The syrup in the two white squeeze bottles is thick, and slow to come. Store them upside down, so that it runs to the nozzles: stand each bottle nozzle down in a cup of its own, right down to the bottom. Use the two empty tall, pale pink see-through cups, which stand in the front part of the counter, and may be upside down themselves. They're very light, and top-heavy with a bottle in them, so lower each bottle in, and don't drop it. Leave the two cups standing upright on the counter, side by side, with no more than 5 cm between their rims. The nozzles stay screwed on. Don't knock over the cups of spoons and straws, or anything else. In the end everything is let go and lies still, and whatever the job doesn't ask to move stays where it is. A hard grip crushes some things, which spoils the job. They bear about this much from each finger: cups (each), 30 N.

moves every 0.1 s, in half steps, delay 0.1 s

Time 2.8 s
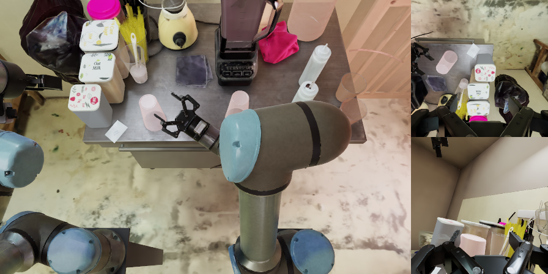C567 R458713377420474554559479578088 L398650353500588547400500500088

R492584473467510509500
R497568477476508505500
R498550483482506504500
R500532488490504501500
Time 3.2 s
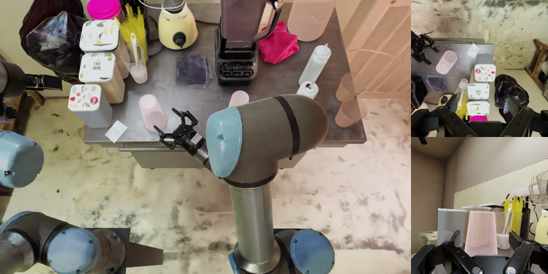C567 R457729372425482564565498576088 L398650353500588547400500500088

R498514495
R501504498
hold
hold
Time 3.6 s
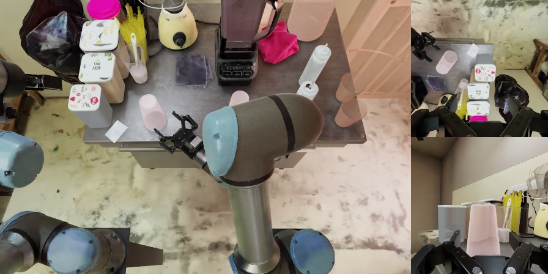C567 R457730371426483565566500575088 L398650353500588547400500500088

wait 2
R491500509
R481502517
R474502522
R474504522
R475504520
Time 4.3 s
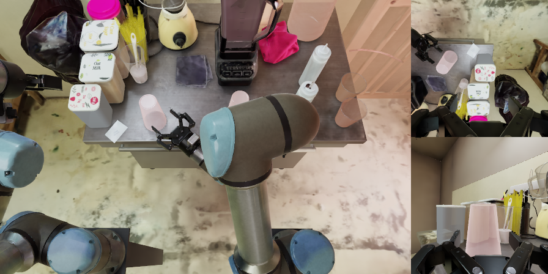C567 R454730374426483565566500575088 L398650353500588547400500500088

R478504520
R478504520
R475504520
R474504522
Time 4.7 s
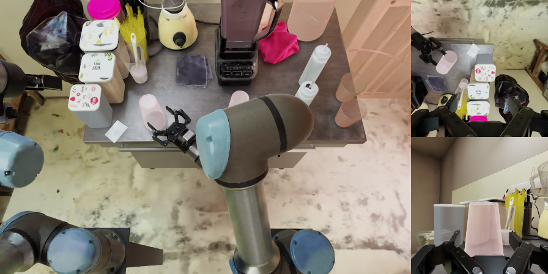C567 R450731378426483565566500575088 L398650353500588547400500500088

R475504520
R475504520
R476504519
R486502513500500500484
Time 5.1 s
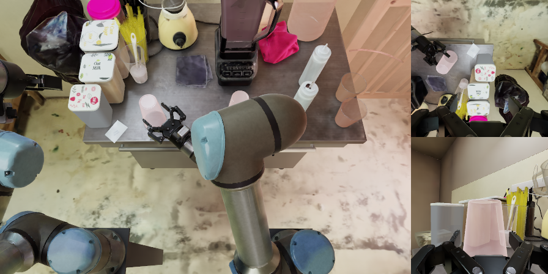C567 R445731381426483565566500575088 L398650353500588547400500500088

R495502504500500500484
R500502500500500500485
hold
hold
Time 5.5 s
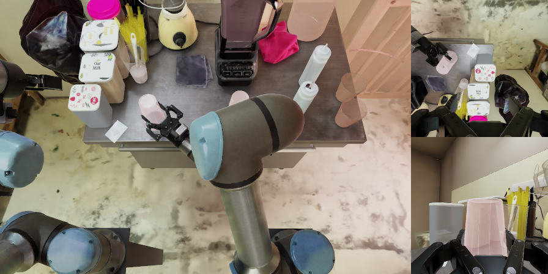C567 R444731382426483565566500575072 L398650353500588547400500500088

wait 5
R529478509494514494500
R558456519488526489500
R571444524485538487500
R562452524485538487500
